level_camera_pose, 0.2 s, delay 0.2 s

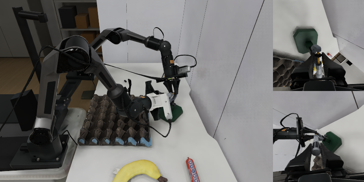R 113 450 617, 63 30 71, 22 81 -54, 24. L 184 479 703, 19 82 -53, 74 -48 -47, 21. Camera 598, 0 56 83, 100 0 0
R528612404563530571522581446024 L546620426519582447574452453021

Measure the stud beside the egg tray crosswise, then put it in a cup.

R528613404563531571468594487017 L546620426519582447574452453010
